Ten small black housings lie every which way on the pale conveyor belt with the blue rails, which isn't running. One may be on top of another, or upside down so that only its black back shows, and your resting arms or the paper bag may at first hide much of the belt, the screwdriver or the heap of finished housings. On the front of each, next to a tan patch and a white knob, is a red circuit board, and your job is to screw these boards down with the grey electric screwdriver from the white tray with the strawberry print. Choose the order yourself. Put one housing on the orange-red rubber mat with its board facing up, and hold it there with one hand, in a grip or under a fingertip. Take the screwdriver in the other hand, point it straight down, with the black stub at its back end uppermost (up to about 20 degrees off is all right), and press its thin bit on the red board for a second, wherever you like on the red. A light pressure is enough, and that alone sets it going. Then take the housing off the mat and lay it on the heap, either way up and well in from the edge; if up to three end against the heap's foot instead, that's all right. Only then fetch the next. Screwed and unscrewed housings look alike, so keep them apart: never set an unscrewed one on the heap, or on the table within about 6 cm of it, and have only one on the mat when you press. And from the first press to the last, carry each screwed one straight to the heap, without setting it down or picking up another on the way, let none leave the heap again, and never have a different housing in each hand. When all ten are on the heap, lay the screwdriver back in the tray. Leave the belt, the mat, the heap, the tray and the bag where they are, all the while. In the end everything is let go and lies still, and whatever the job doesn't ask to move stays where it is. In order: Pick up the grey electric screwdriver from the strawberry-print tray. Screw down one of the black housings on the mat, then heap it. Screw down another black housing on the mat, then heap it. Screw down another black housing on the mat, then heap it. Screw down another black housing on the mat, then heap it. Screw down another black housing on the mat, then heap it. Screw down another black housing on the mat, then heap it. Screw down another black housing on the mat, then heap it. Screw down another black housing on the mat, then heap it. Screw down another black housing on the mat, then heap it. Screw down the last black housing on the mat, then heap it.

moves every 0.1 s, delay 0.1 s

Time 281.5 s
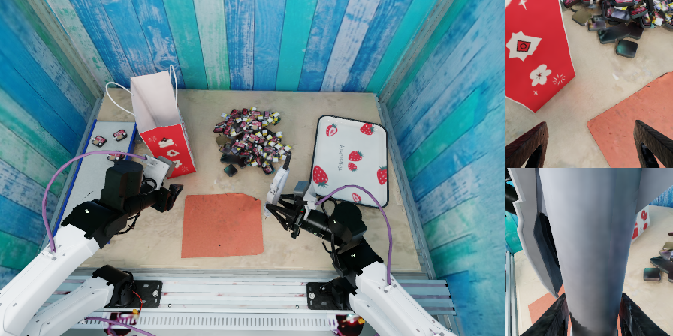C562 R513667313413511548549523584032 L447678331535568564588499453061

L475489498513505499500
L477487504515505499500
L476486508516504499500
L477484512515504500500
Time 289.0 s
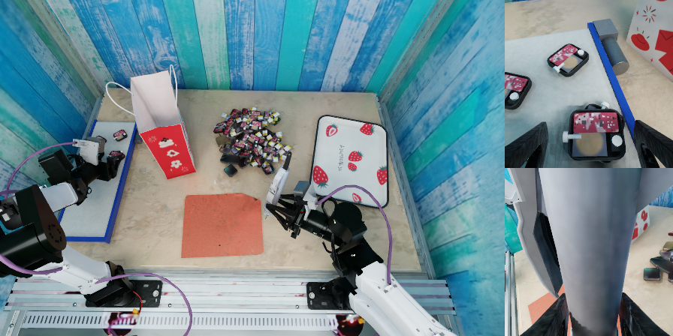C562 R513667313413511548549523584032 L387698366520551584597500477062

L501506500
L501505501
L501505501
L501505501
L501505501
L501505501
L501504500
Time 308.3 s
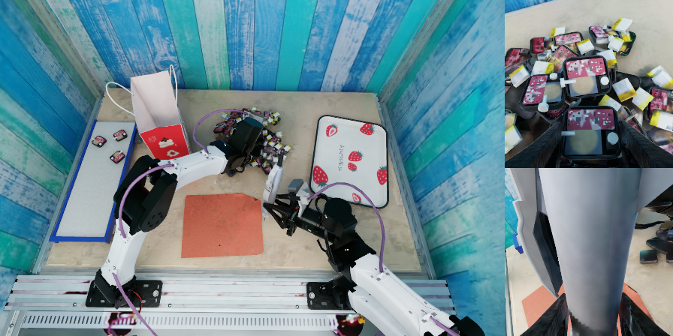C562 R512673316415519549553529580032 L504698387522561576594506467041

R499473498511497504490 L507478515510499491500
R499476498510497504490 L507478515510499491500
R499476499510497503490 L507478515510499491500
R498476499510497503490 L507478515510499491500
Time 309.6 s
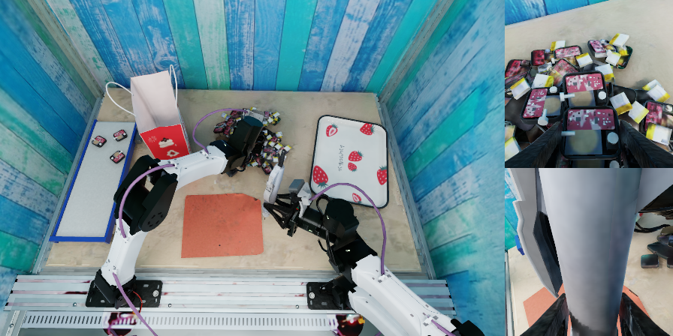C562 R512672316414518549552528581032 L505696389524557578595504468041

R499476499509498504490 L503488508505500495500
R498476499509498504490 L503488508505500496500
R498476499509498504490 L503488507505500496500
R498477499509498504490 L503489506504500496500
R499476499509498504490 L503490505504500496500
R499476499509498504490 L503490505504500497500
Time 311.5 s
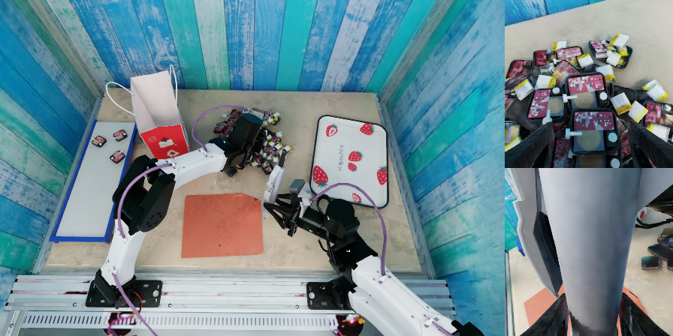C562 R512671315414517549551527581032 L505693388524560577594504467053

R498480500508498503490 L496445455496513500500
R498480500508498503490 L493460450494514502500
R498480500508498503490 L494471446492515503500
R498480500508498503490 L499475457494513502500
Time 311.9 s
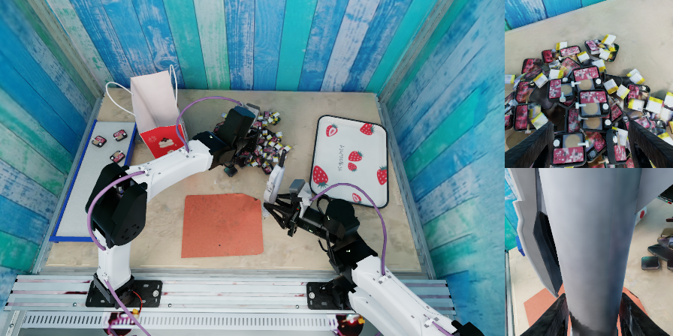C562 R512671315414517549551527581032 L500681378529564571592503460053

R499480500508498503490 L498472457495513501500
R499482501507499503490 L494469456496513501500
R499485502505500502490 L489468450495514501500
R500488502504500502490 L494467460497512499500
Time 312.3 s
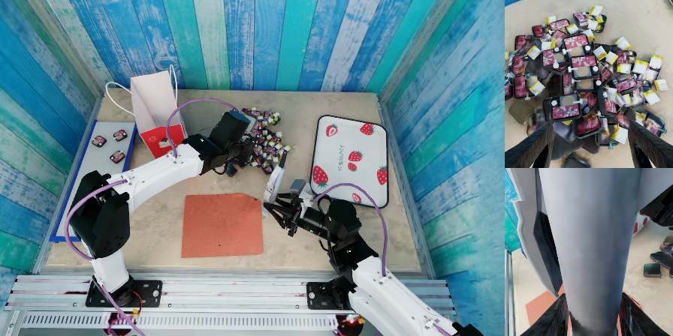C562 R511669315413513548550525583032 L497680367531572563588504453053

R500490502503500501490 L491467461498512498500
R500490502503500501490 L486471459497512499500
R500491502 L479473454495513500500
R500491502 L486472465497511499500
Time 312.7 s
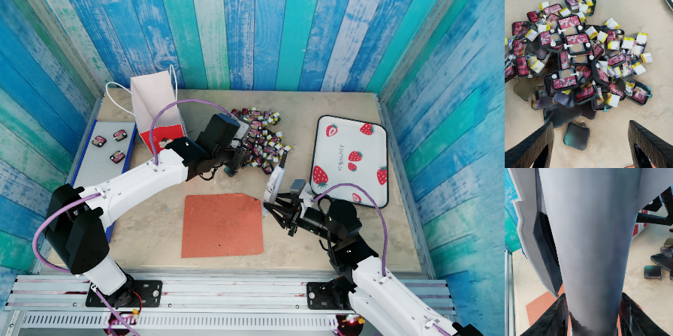C562 R511669315413513547549524584032 L492675357534575557584503446053

R500491503 L484472466498511498500
R500491502 L479476464498511498500
R500491503 L471477459497511499500
R500491503 L479475469499509498500
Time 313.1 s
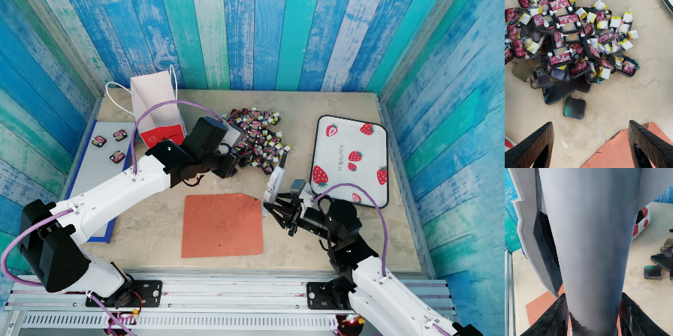C562 R511669315413513547549524584032 L486672348536578551580501440053

R500491502 L479474470500509497500
R500491503 L476478468499510497500
R500491503 L469481463498511497500
R500491503 L466477463500511496500
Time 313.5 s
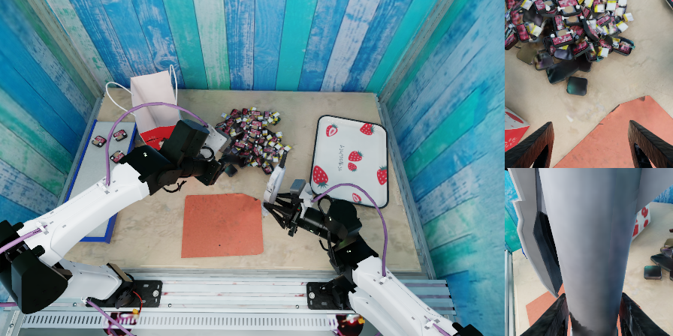C562 R511669315413513547549524584032 L477668341539579547578500437053

R500491503 L466476463501511495500
R500491503 L467479464501511495500
R500492502 L466482466503511495500
R500495501 L466484468504510495500
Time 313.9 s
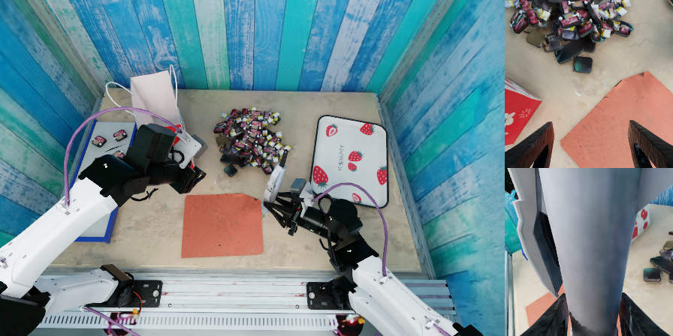C562 R511667315413512548549523584032 L464664333542578546575498434053

R500498500 L468485470505510495500
L468485476507509495500
L467486480509508495500
L469488482510507495500
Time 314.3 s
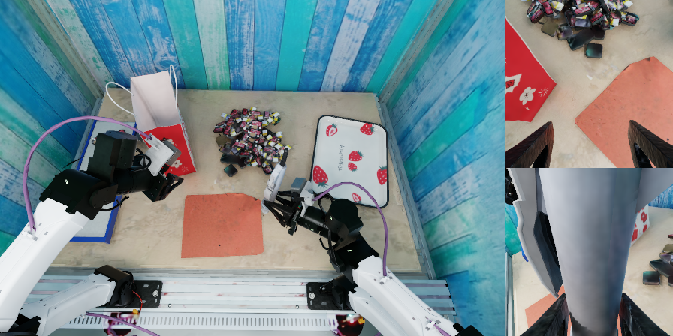C562 R511667315413511548549523584032 L450662329544575549575499434053

L471488490511506496500
L473489497512505497500
L473490503513504497500
L474490508513504498500
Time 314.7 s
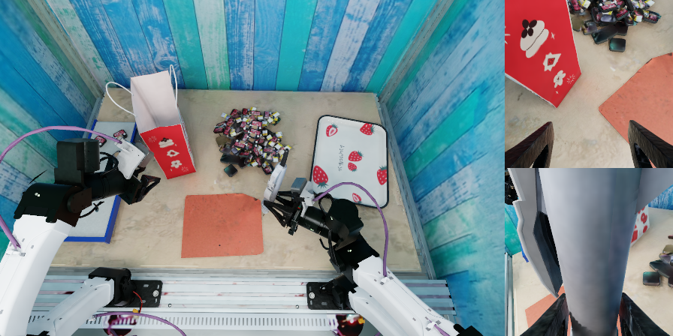C562 R511666315413511548549523584032 L436662329542572555579501438053

L475485514515505499500
L476481520517505499500
L487484516515506499500
L486484518514506500500
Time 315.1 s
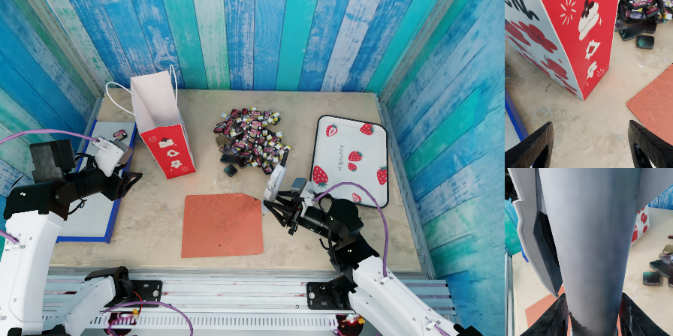C562 R511666315413511548549523584032 L423663334538569562582505443053

L484484520514506500500
L474486524513503500500
L483482519513505500500
L485481521513506501500
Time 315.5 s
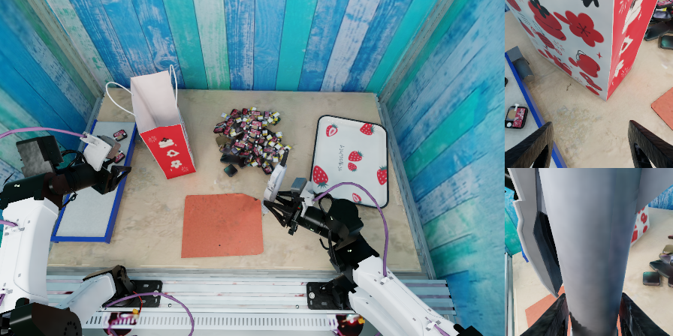C562 R511666315413511548549523584032 L414665340536567565584506446053

L484481525513507501500
L477485530513506501500
L483483525513506501500
L485484525513508501500
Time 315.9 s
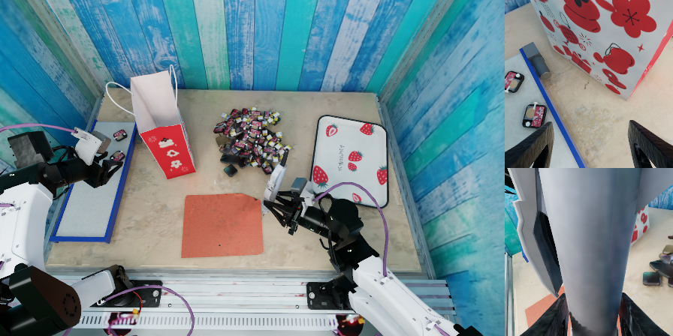C562 R511666315413511548549523584032 L406669346536566566585506447053

L485485528513509501500
L480489533512509500500
L486488526511508500500
L489490526512509500500
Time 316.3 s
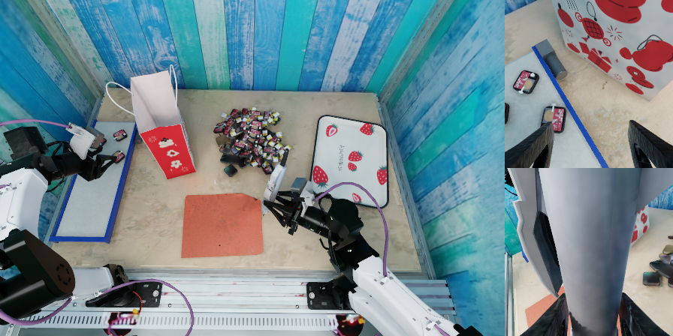C562 R511666315413511548549523584032 L398674353538566565584506446053

L489493527512510500500
L485499532511510499500
L489495526510508499500
L492498523509508498500
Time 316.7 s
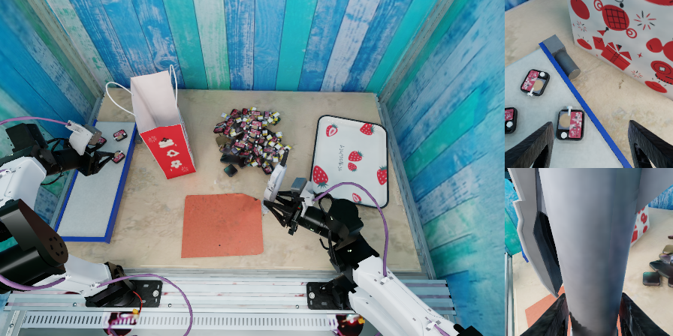C562 R511666315413511548549523584032 L393679359541565564582505443053

L494499521508507498500
L492503522506507497500
L493505519505506496500
L497500513506505497500
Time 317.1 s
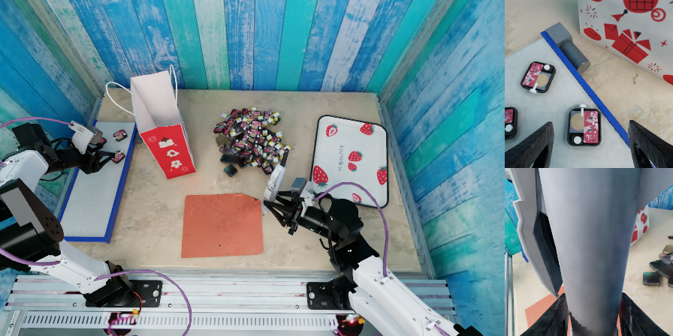C562 R511666315413511548549523584032 L389689364544566561580502441053

L501496509506505497500
L503493507506504497500
L504494506506504497500
L504494505506504497500
